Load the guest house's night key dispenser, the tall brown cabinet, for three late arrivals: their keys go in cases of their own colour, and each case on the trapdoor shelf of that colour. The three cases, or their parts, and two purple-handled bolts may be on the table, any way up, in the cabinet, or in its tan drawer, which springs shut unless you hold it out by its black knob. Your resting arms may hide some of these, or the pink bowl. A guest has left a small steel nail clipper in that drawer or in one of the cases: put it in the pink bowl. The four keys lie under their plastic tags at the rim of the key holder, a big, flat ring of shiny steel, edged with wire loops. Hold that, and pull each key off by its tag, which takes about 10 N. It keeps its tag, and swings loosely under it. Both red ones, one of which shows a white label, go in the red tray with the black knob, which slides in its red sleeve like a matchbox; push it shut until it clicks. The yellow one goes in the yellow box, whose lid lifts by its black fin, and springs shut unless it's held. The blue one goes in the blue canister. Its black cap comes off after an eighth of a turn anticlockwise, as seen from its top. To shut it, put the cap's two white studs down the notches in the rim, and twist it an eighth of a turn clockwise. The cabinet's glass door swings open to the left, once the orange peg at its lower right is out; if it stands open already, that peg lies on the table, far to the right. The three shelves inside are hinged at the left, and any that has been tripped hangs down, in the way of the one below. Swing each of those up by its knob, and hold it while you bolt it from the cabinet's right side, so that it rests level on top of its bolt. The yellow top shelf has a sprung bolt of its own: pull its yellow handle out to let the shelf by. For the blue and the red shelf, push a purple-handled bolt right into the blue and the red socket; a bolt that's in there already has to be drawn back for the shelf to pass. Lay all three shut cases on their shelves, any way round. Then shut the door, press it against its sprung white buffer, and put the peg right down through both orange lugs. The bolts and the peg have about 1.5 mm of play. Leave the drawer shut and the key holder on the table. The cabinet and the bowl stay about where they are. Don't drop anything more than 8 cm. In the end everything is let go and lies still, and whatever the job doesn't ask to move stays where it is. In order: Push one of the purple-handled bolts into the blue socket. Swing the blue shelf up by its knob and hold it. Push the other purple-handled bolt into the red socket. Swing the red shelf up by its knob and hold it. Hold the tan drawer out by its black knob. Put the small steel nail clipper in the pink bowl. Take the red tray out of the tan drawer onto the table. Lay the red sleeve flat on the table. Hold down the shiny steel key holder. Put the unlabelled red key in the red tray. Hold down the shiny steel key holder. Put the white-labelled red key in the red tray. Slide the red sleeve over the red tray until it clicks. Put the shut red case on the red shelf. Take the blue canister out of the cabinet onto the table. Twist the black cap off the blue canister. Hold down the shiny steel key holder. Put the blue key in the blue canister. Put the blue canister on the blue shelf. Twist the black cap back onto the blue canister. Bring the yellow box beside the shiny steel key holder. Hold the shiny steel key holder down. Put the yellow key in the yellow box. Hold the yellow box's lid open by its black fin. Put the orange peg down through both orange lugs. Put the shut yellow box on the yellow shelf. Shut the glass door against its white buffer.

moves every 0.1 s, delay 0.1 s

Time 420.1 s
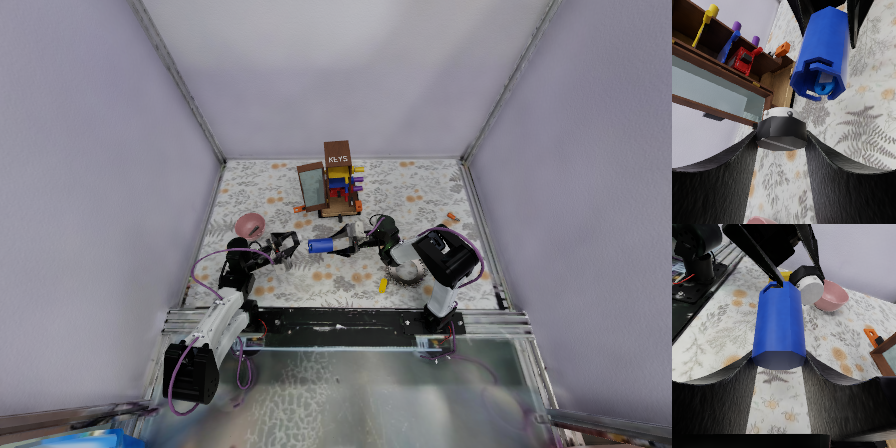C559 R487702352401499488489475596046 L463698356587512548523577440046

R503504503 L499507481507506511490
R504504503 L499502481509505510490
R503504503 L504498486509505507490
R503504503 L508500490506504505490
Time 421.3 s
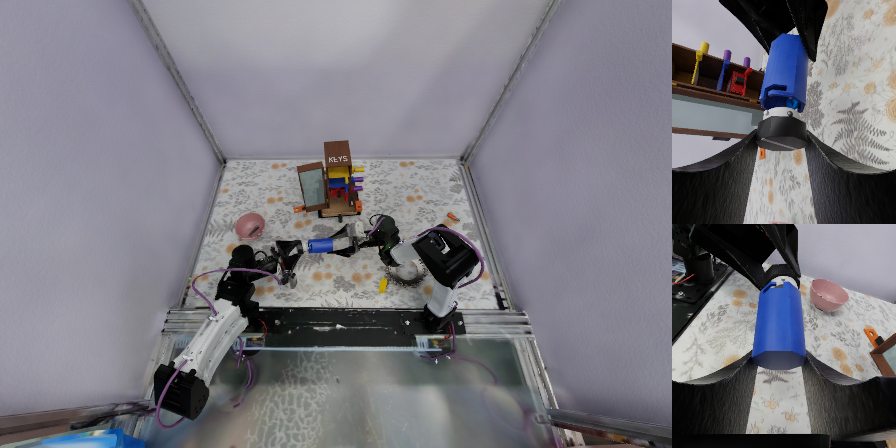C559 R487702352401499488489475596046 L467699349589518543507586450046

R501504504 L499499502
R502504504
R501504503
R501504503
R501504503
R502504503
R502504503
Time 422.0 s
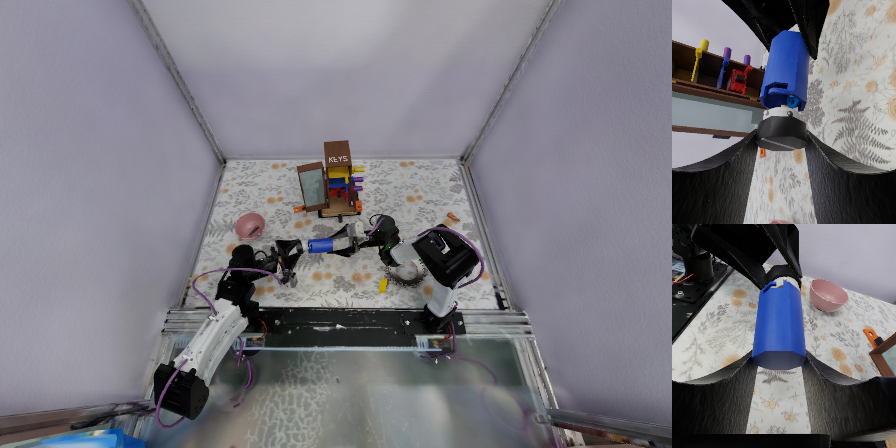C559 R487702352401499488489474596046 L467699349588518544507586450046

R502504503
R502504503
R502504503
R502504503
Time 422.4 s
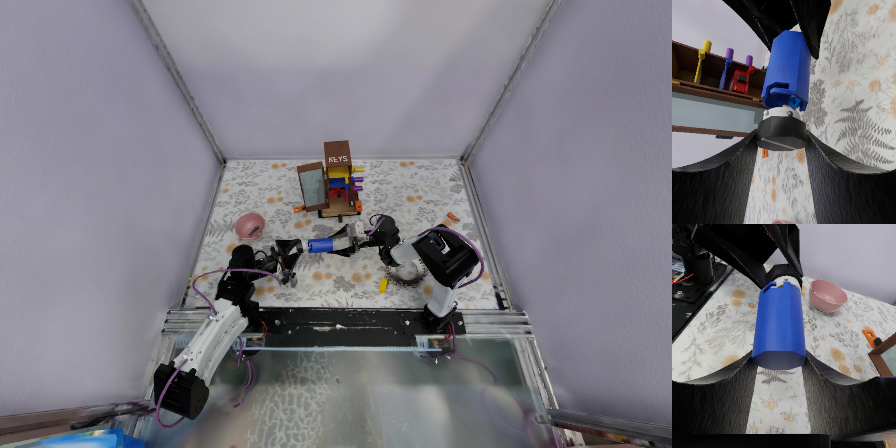C559 R487702352401499488489474596046 L467699349588518544507587451046

R502504503
R501504503
R501504502
R501504502
R501504502
R501504502
R501504502
R501504502
R501505502
R501504501
R501504501
R501504500
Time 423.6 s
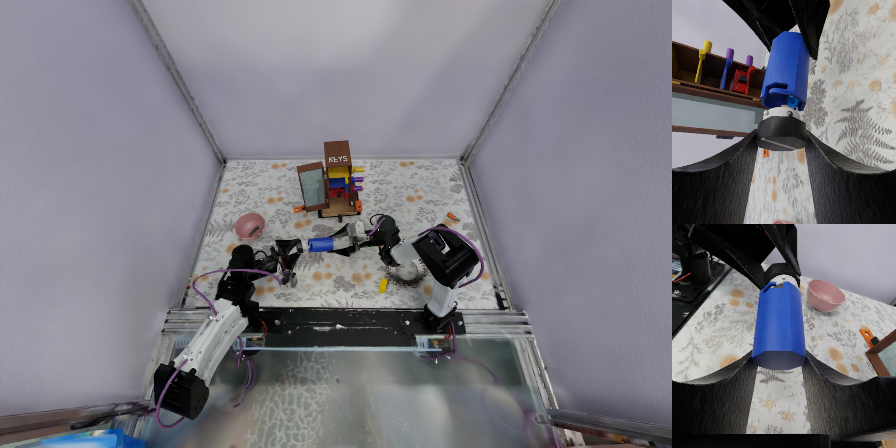C559 R487702353401499490490473596046 L467699349588518544507587451046

R501504500
R501504499
R500504499
R500504499
R500504499
R501504499
R500504499
R501504499
R500504499
R500504499
R500504499
R501504499
R501504499
R501504499
R500503499
R500503499
R501503499
R501503499
R500503499
R500503499
R500503499
R501502499
R501502499
R500502499 L503499501
R500502499 L506499502
R500502499 L508497503501499501490
R501502499 L509494504
R501502499 L507493505
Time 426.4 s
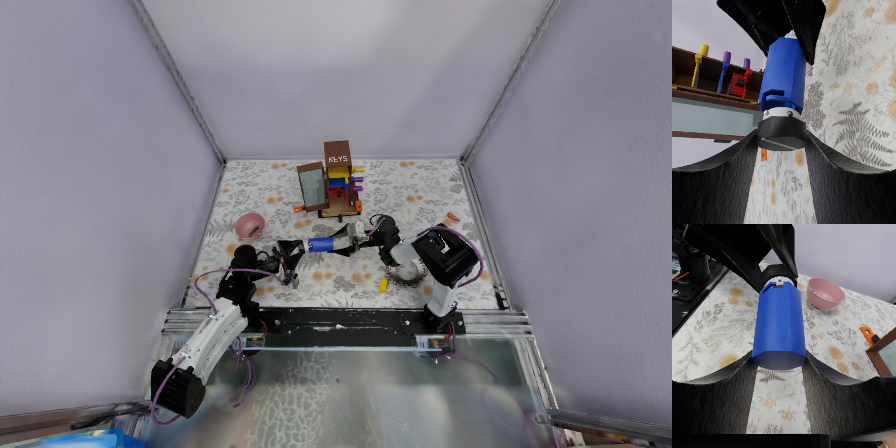C559 R487703353401499490491473596046 L469700349588519543505587451046

L506491505502497499490
R499500498 L504494501
R498500497 L503498496500499499490
R498500498 L503499492
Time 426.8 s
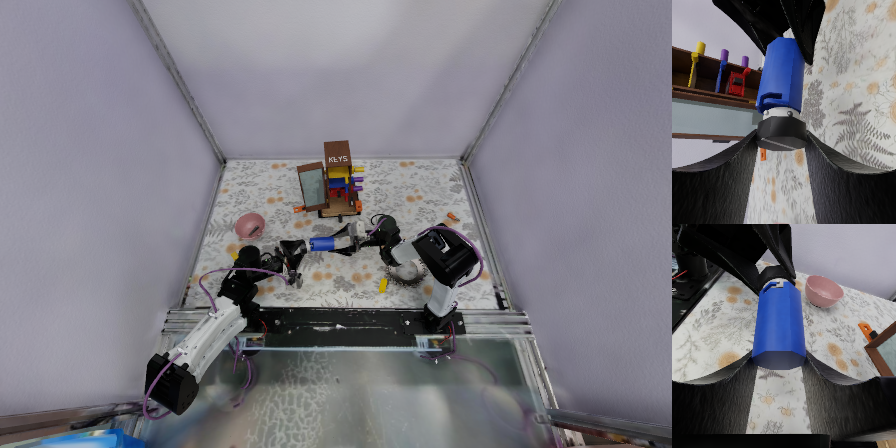C559 R488703354400499491492474596046 L470700349587520546505587452046

R498500497 L504501490
R498500498 L506500492498503499490
L508498494498505499490
L509496499498508500490
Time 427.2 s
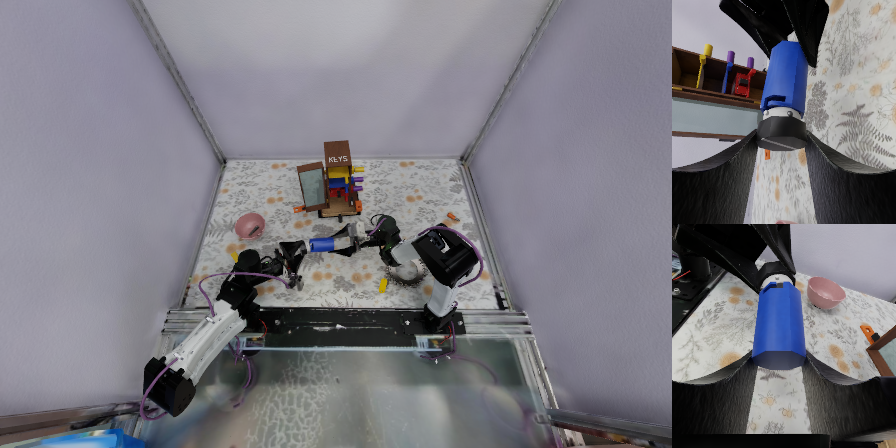C559 R488703354401499490490474596046 L470699348586518547506589454046

L509493502498510500490
L509493501498514501490
R499496501 L508492500498516502490
R499496500 L509492499499516502490
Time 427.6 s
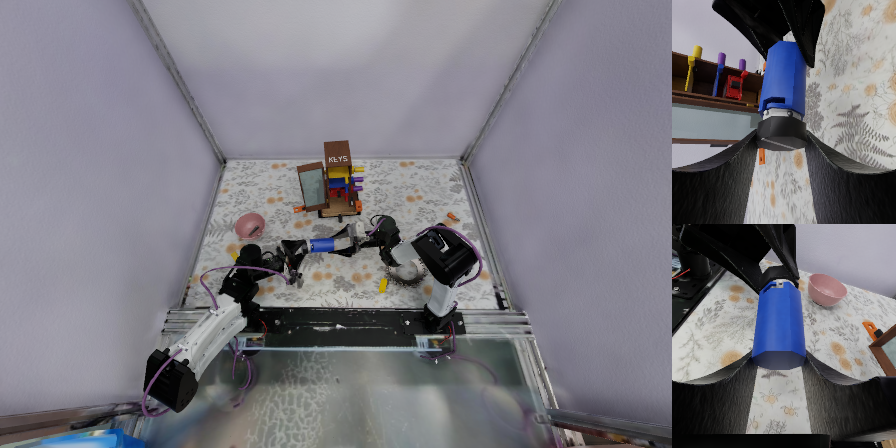C559 R488704354400500491491475596046 L471701350588522542502587450046

R499496499 L511493497499515501490
R499496497 L512495496500512500490
R499496496 L514495495500509499490
R499495496501497501490 L513495495500508499490
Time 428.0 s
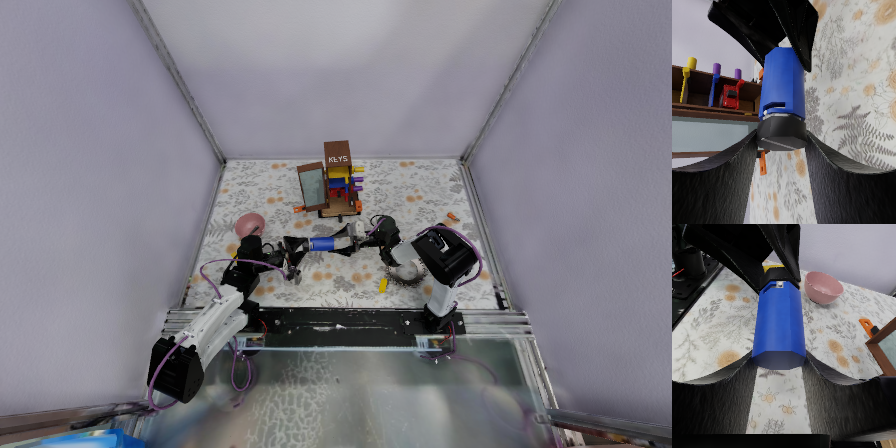C559 R488704355400500493493475597046 L472701351591524535497586449046

R499495496501497501490 L510495495500506499490
R499495496 L508494496500505499490
R498494496501497501490 L507493495500505499490
R498494496501497501490 L507494495500505499490
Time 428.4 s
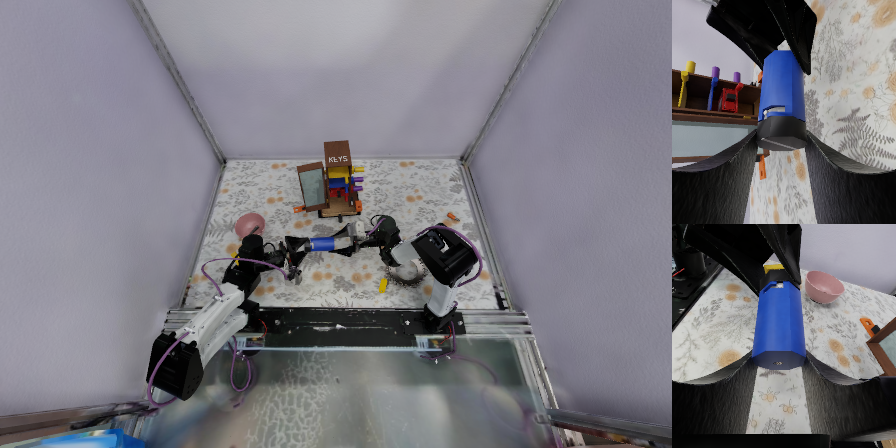C559 R488704355400500492493476597046 L473701351591524533496586449046

R498494496501497501490 L507493495500505499490
R498494496501497501490 L507493495500505499490
R498494496501497501490 L507493495500505499490
R498494496 L507493495500505499490
R498495497 L507493495500505499490
R498494497495497500490 L507493496500505499490
R498494497488496499490 L507493496500505499490
R498494497482495499490 L507493496500505499490
R498493498478494498490 L507492496500504499490
R497492498476494498490 L506493496500504499490
R497493498472494498490 L506494496502504500490
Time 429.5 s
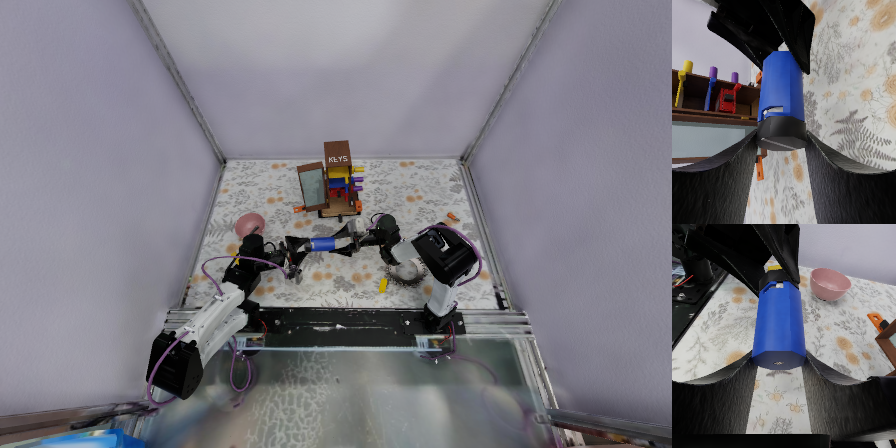C559 R489704355400500490490485598046 L473701351591524532496585447046

R497494497468494497490 L505495496504505500490
R497495497465494496490 L505495497506505501490
R497494497463494495490 L505494497508505501490
R497494498461495494490 L505494498509506501490
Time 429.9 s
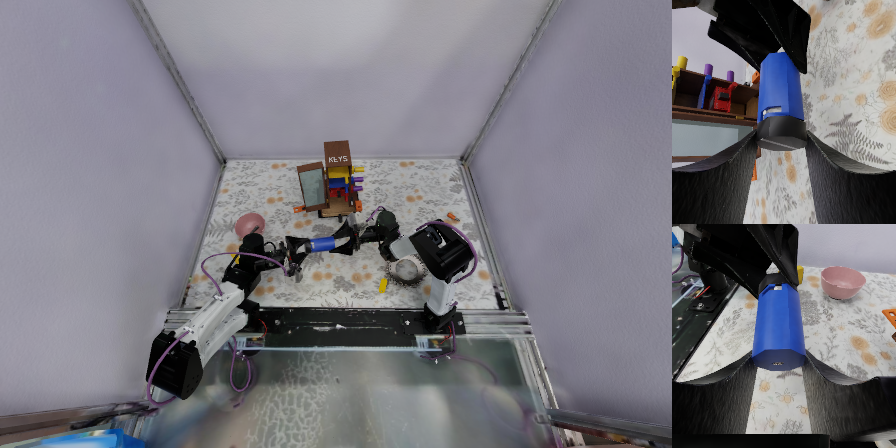C559 R489704354401499485485502599046 L474701351592524532498582443047

R497495499464496495490 L504496497507505501490
R497496499468496496490 L504497497504504501490
R497497500470496496490 L504497496503504500490
R497496500472496497490 L504498496502504500490
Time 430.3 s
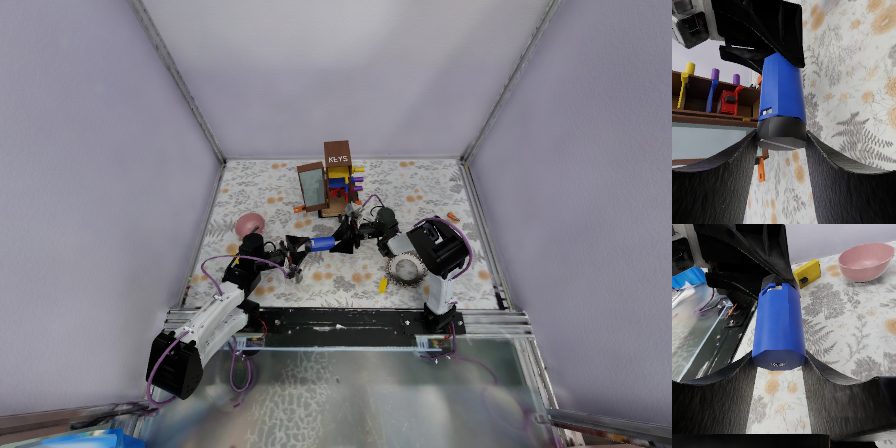C559 R489703354402498482482534593046 L474700351592524532496585447047

R497496501473496497490 L504497496502504500490
R497496501474496497490 L504497496502504500490
R497496502481497498490 L504497496502504500490
R497496502487498499490 L504497496502504500490
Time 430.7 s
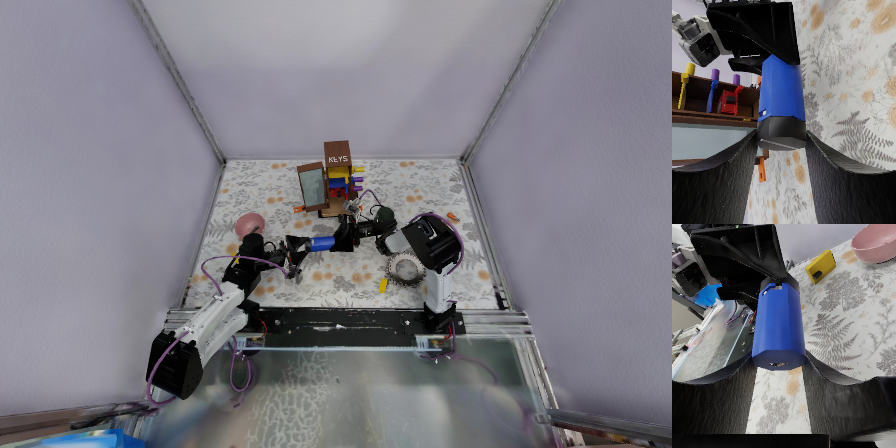C559 R489703354402496479480555581046 L474700351592524532496585448047

R497495502493499499490 L504497496502504500490
R497496502495500500490 L504497496502504500490
R497496502495500499490 L504497496502504500490
R497495502495500499490 L504497496502504500490
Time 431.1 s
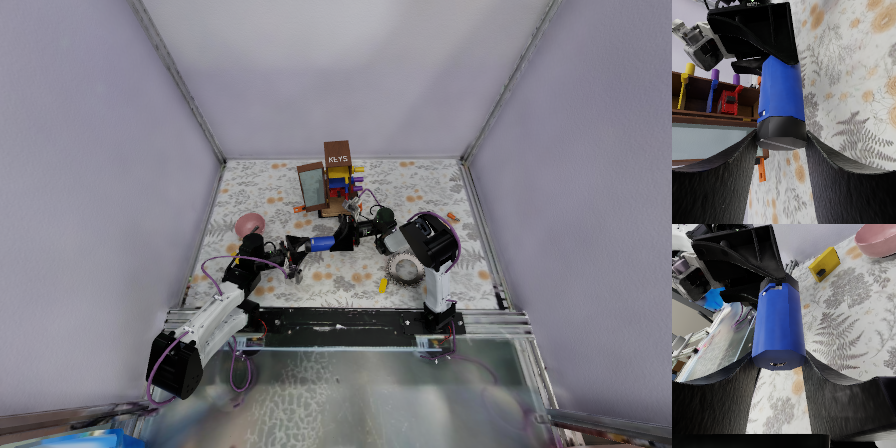C559 R489703354403496478480559578046 L474700351592524532496585448047

R497495502495500499490 L504497496502504500490
R497495502495500499490 L504497496502504500490
R497495502495500499490 L502499498501502500490
R497495502495500499490 L500501499500500500490
R497496502495500499490 L498502499
R497496502495500499490 L498502499
R497496502496500499490 L498503500
R497496502496500499490 L499503500500500500520
R497496502496500499490 L500500501500500500520
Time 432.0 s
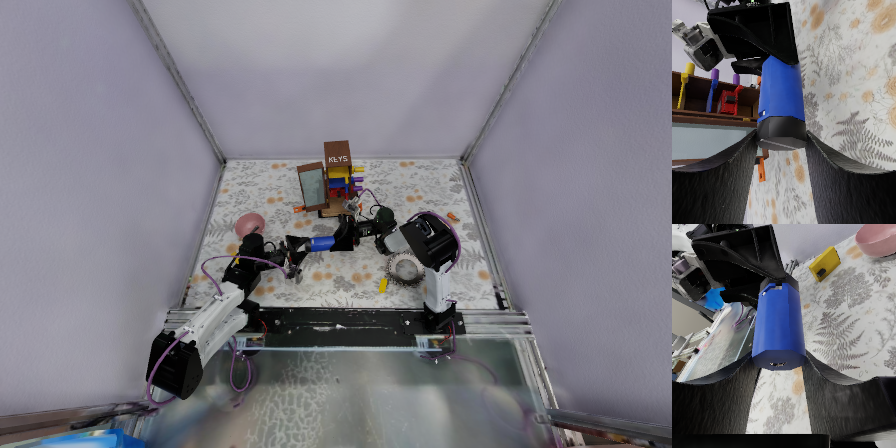C559 R489703354403496478480559578046 L474700351592524532496585448047

R497496502496500500490 L500500500501500500519
R499498502 L499500502
R500499503 L498500503
R501500503 L497500503
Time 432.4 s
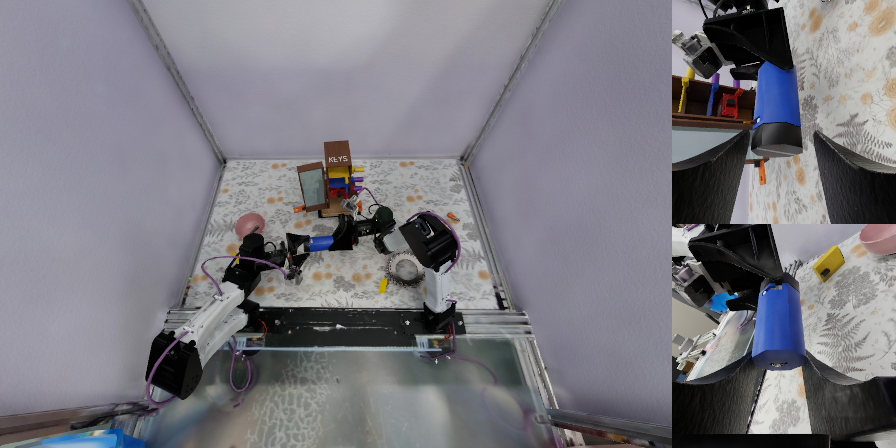C559 R488702354403496477479562575046 L474700350592524531495585448066

R501500503 L497500503
R500501503 L497500503
R500501503 L497501503
R500501503 L497501503
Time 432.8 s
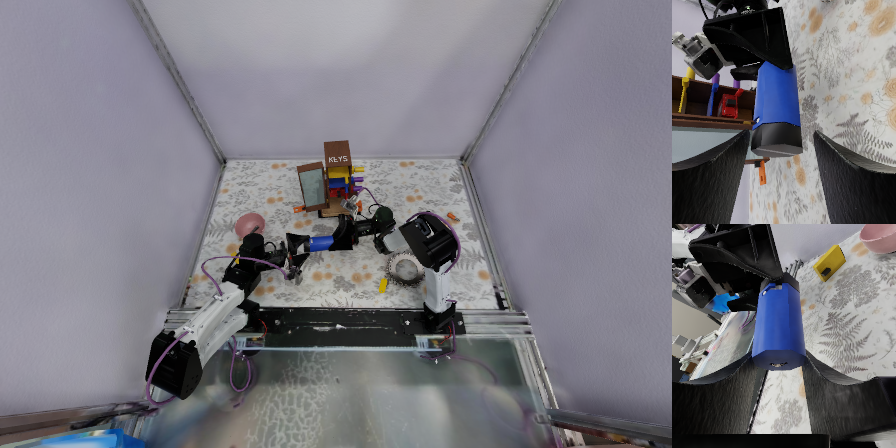C559 R488702354403496477479563575046 L474700350592524530495585448066

R500501503 L497501503
R501501503 L497501503
R501501503 L497501503
R500501503 L497501503
R500501503 L497501503
R500502503 L498501503
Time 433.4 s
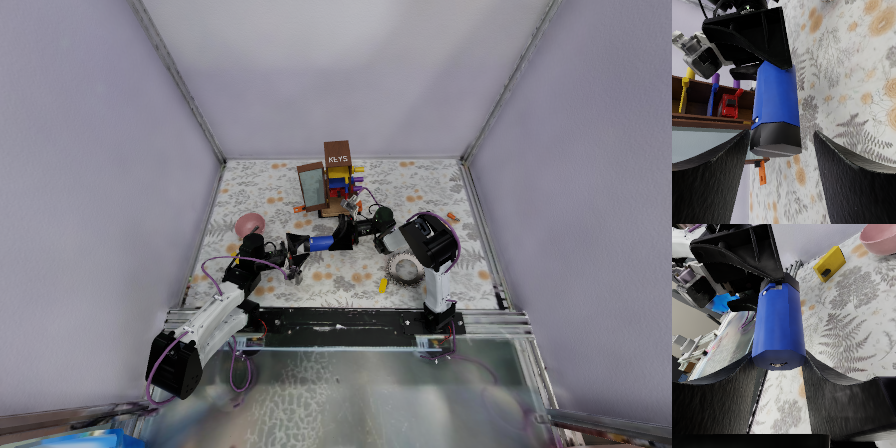C559 R488702354403495477479563575046 L474700350592524530495586448066

R500501503 L498501502
R500501503 L498501502
R500502503 L497500503
R500502503 L497501503
R501502503 L497501503
R500501503 L498501502
R500501503 L498501502
R501502503 L498501502
R501502503 L498501503
R500502503 L497501503
R500502503 L498501503
R500502503 L498500502
R500502503 L498501502
R500502503 L488496501
R501502503 L478492501501498500500
R501501503 L470492499
R500501503 L468491496
R507493494502508500490 L475497493492497501479
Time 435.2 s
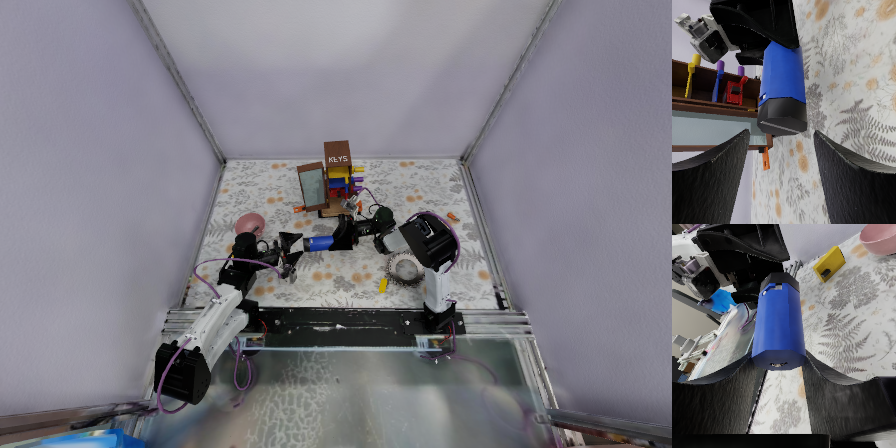C559 R488702354403495477479563575046 L468698352591523535497587450066

R514485487504515500490 L480505492485492501479
R515483489507521499490 L484510492479488500485
R510480495511523498490 L481513494476483500500
R503486507512526496490 L477513499474478499500
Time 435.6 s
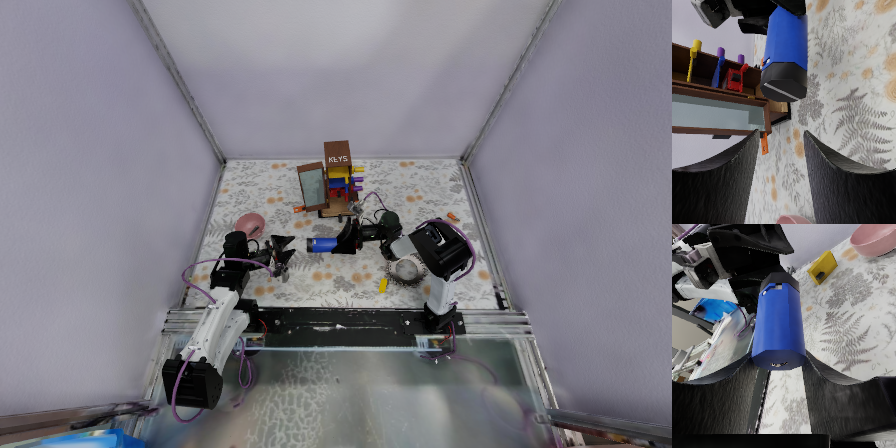C559 R491698351401496489489560579046 L462697350589526537500583444045

R503500512508527493490 L474512501475475499500
R505508514506529491490 L473513502475473499500
R507509516506529490490 L472514502475472498500
R508506516507529490490 L471512502475471498500
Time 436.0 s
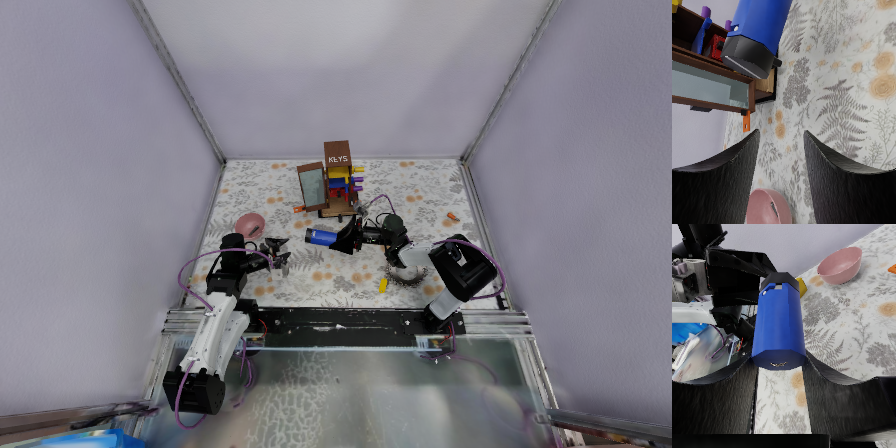C559 R491693353401498513510551586046 L457699350582533547511571431045

R509504515508529491490 L471511503476471497500
R510503515508529491490 L471510502478470497500
R511504515508529491490 L471510502479470497500
R512500517509530491490 L470509501480469496500
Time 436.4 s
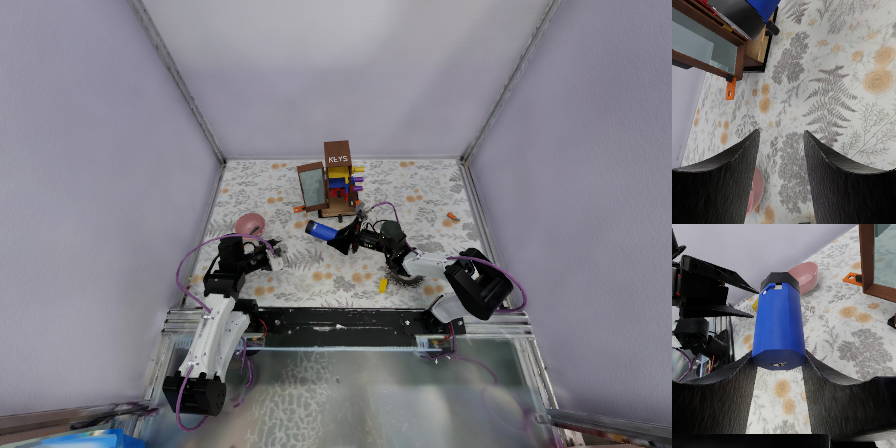C559 R491692356407503538535542583046 L452702350571541557529556423045

R513496518510530492490 L471508501481469496500
R513492518510530493490 L471508501482469496500
R512487519511530495490 L471508501482469496500
R512487520511531495490 L471507501484468495500
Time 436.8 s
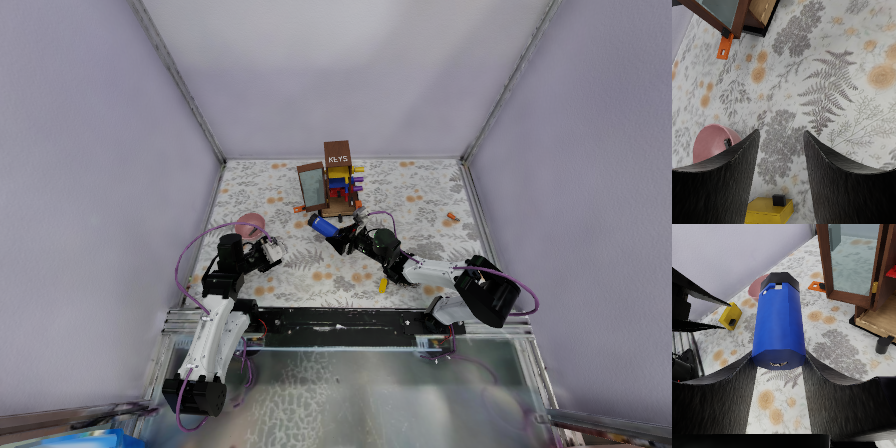C559 R491692359420507560559532574046 L445704350558549565549542424045

R512484520512531495490 L471507501484468495500
R512482521512531496490 L470507501486467495500
R512484521511531495490 L470505501487467495500
R513485520511531495490 L470504501489467495500
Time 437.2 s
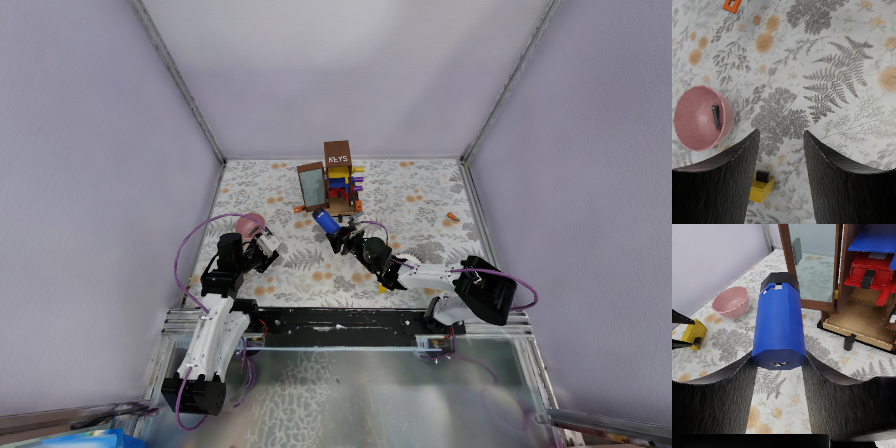C559 R492691362439506579578520559046 L439707350543557570569530434045

R514482518512530496490 L470503501490466495500
R514480517512530497490 L469503501491466495500
R514479516512530498490 L469502501492465495500
R514479515512529498490 L469502501493465495500
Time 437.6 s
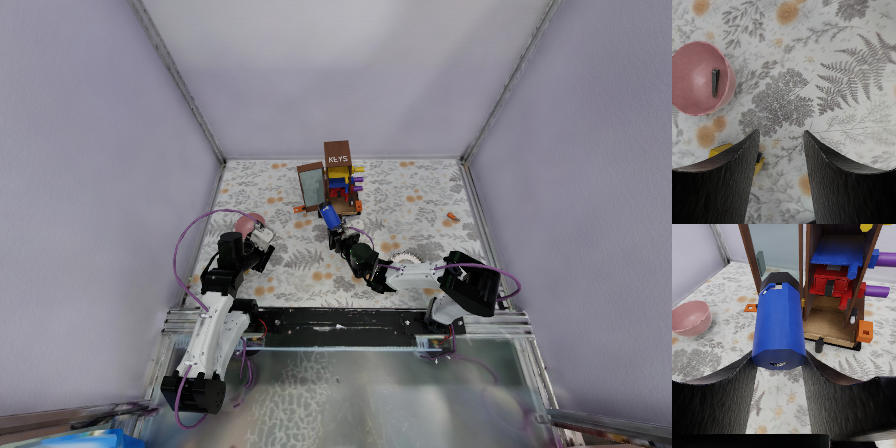C559 R494690367462502592592508538046 L433709350527562573585520451045

R513480513512529497490 L468501501494465495500
R514482521510524498490 L468500501496464495500
R513483529508520499490 L468500501497464495500
R512485524505512500490 L468500501499464496500
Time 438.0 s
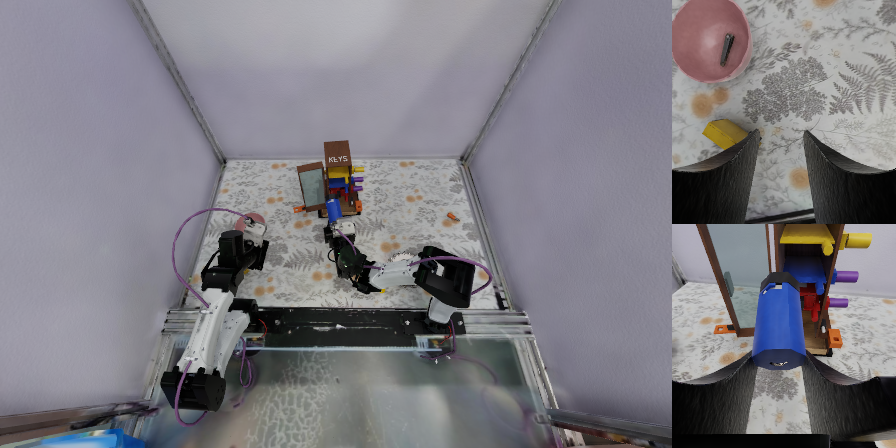C559 R495688371486494599599500514046 L427711350511567574596513474045

R509487516504507501490 L467501500499464496500
R505491506502502501490 L466503500500463497500
R500494502 L466506499500463497500
R499495501 L466506498501463498500
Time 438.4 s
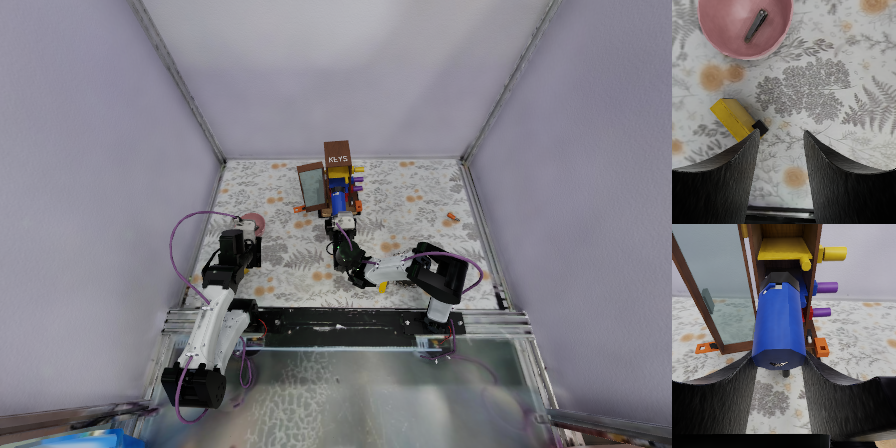C559 R498686376496491599600501505046 L421713350494569572600508501045

R499495502 L466506498503463498500
R499495502 L465504499505463499500
R498495501 L465502499506463499500
R498495501 L465503499507463500500
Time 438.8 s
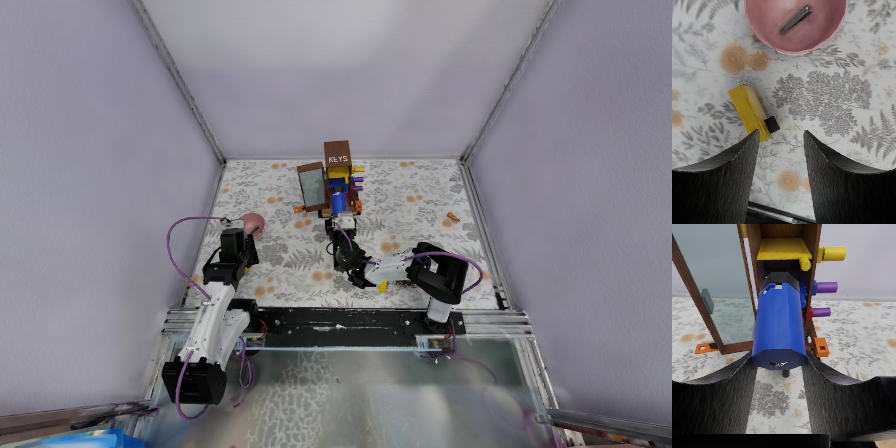C559 R498686376496491599600501504046 L415714350476569568596504529045

R498495501 L466503499508465501500
R498495502 L471503499507472502500
R498495501 L475505499505478502500
R498496501 L478507499504483502500
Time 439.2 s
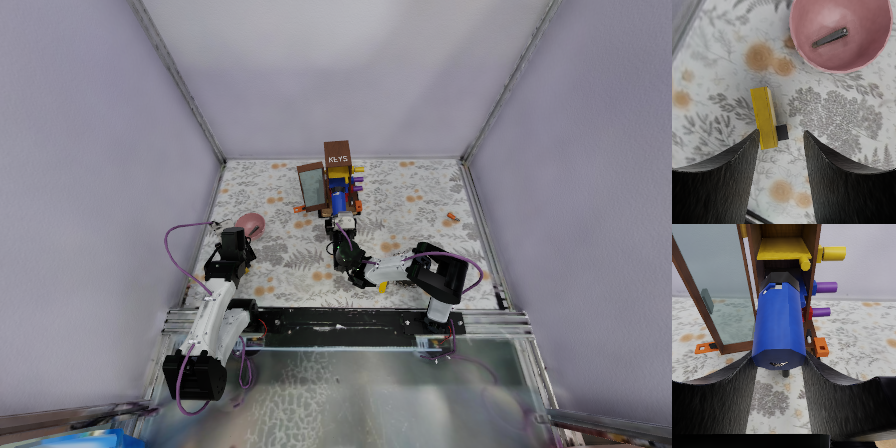C559 R498686376496491599600501504046 L410715350462567564586501551045

R498496501 L481509500503486503500
R498496500 L482510499503488503500
R498496500 L483509500503489503500
R499497500 L483509500503489503500
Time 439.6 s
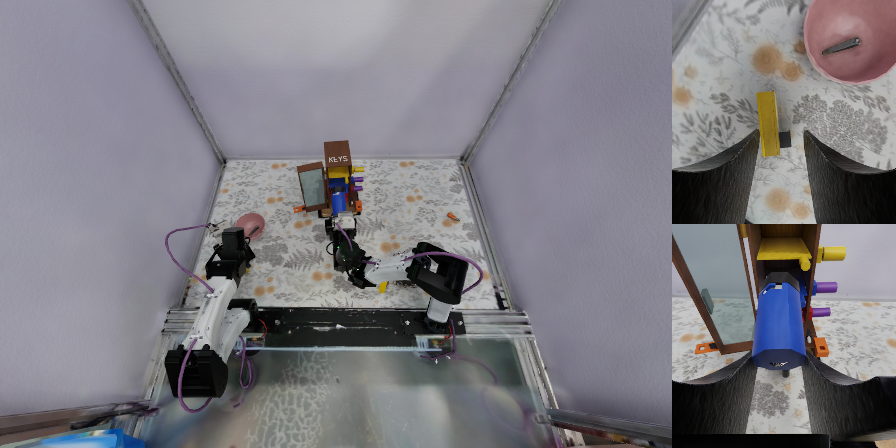C559 R498686376496491599600501504046 L408717351458567562582499557045

R499497500 L484507500502490503500
R499497500 L486504499502491503500
R498497500 L486502498502492503500
R498497500 L487502496502492504500
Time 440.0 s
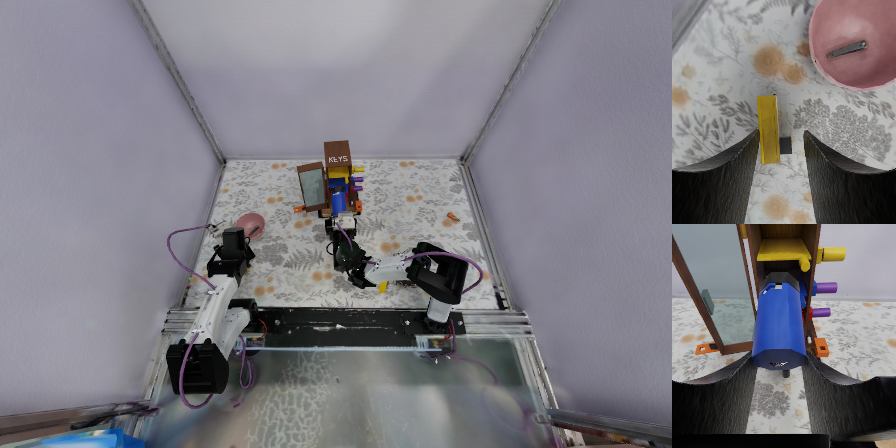C559 R498685376496491599600501504046 L407719352457567561581499559045

R499497500 L487502496502492504500
R498497500 L488502495501492504500
R498498500 L488501495501493503500
R498497500 L489501496501493503500
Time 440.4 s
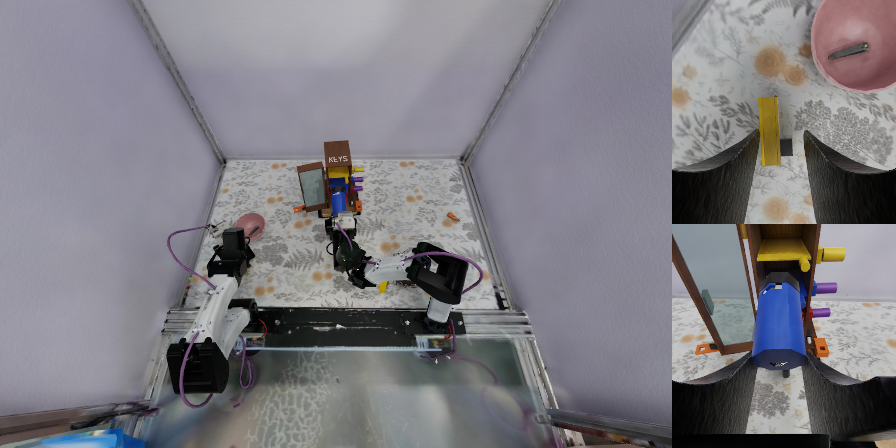C559 R499685376496491599600501504046 L406720352456566560580499560045

R498497500 L489501496501493503500
R498498500 L489501496501493503500
R498498500 L489501496501493503500
R498498500 L489501496501493503500
R499498500 L489501496501493503500
R498498500 L490501496501494503500
R499498500 L492501496500495502500
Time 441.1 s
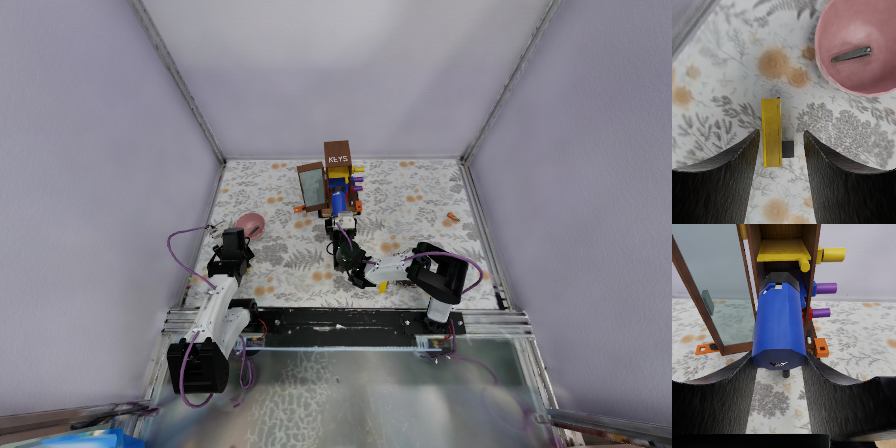C559 R499685376496490599600501504046 L405720352454565560579500562045

R498498500 L495500497500497502500
R498498500 L497499499
R498498500 L498499499
R498498500
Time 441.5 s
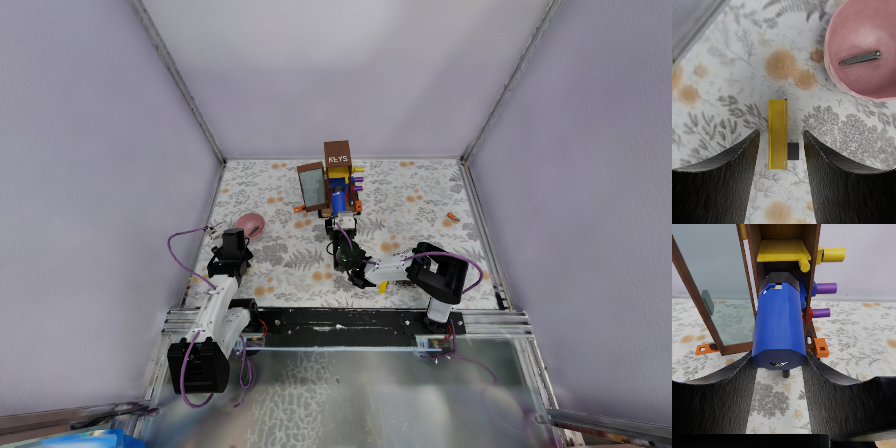C559 R499685376496490599600501504046 L404720351451565558577501564045

R498498500
R498498500
R499498500
hold
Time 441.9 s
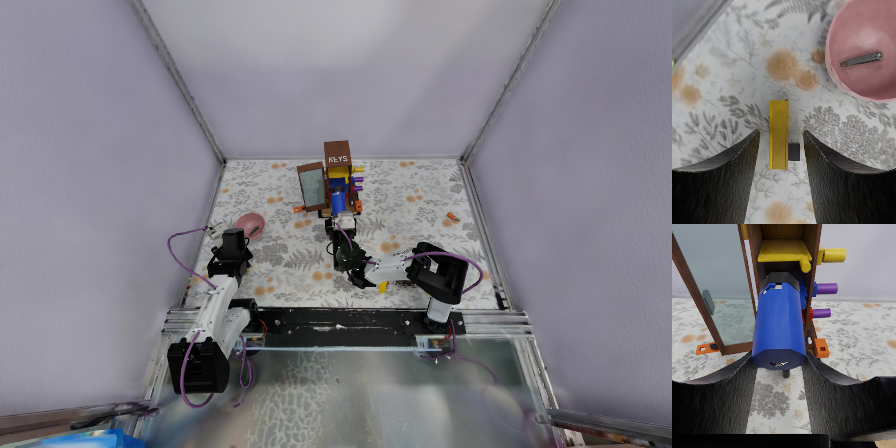C559 R498685376495490599600501505046 L403720351450565558577501564045

hold
hold
hold
hold
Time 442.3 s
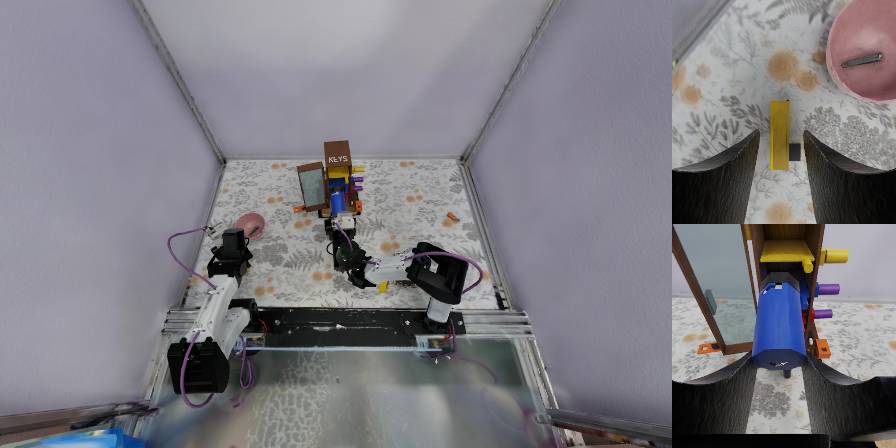C559 R498685376494490599600501506046 L403720351450564558576501565045

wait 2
R501499503500500499490
R501499506
R501499508
R501499509
R499499509
R498498509
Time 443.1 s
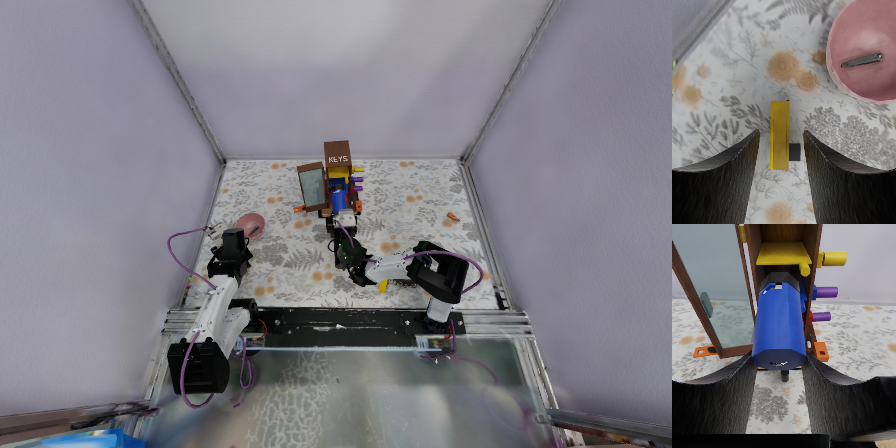C559 R499685378495490599600500505046 L403720351450564558576501565045

R497498509
R496498510
R496499509
R496500510
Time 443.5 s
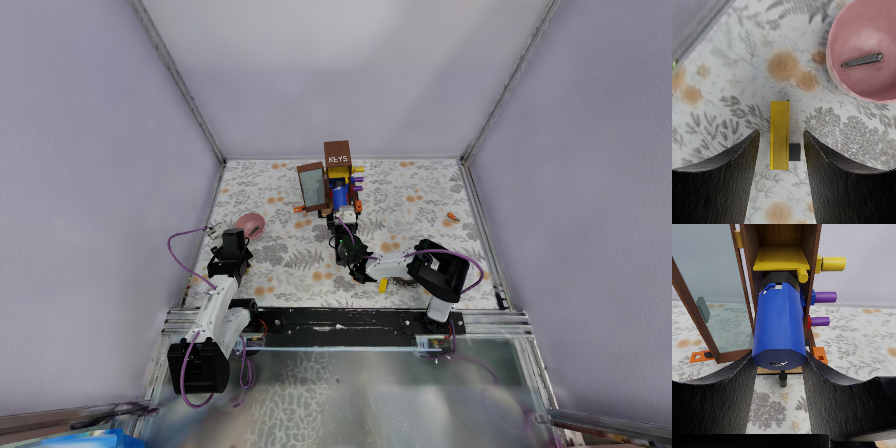C559 R500684380495489599600500505046 L403720351450564558576501565045

R496501510
R496501510
R496502508
R496503505
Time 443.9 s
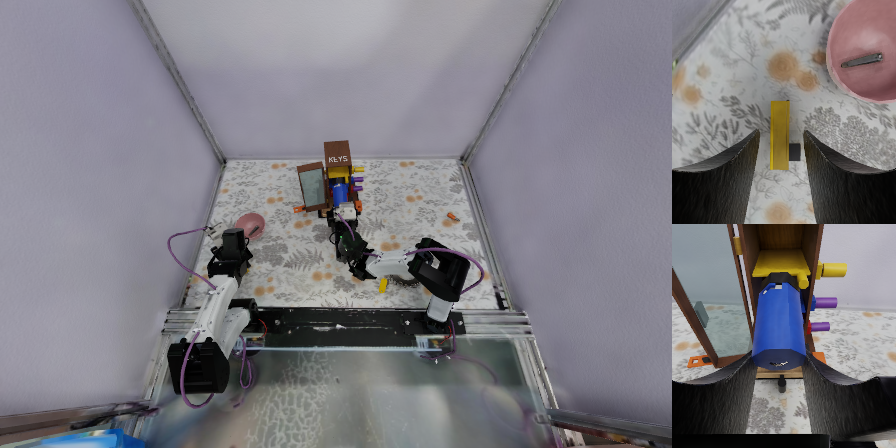C559 R500683383494489599600499506046 L403720351450564558576501565045

R496504503
R496504503
R497507502
R497509502
R498512502
R499515502498500500490
R500518501
R500519501
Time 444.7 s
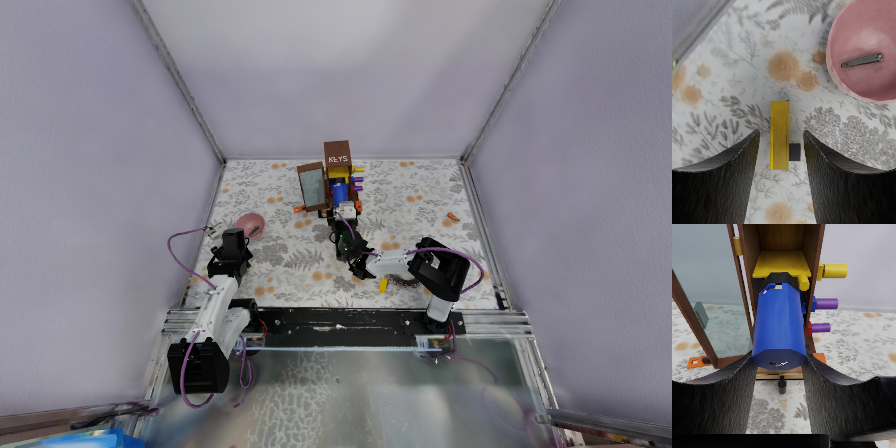C559 R499683383494489599600499506046 L403720351450564558576501565045

R501522501
R501524501
R501525501
R499522503497501499490
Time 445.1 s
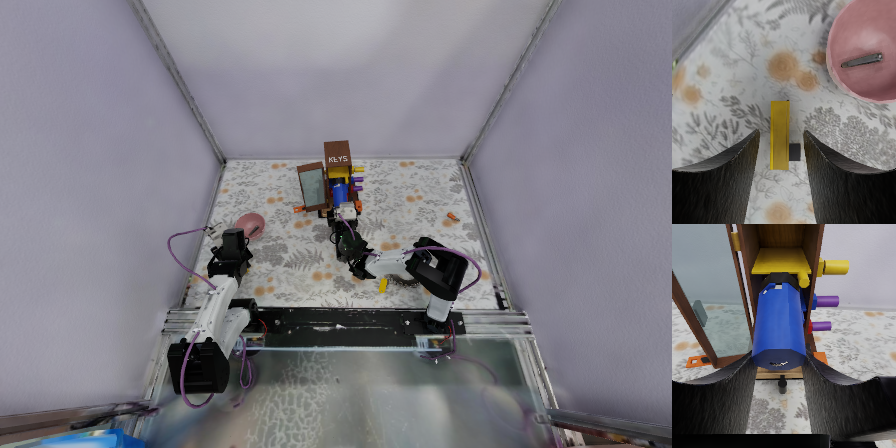C559 R500685383494489599600500506046 L403720351450564558576501565045

R498518504496501500490
R499513505496500500490
R499508506496500500490
R498505506495500500490
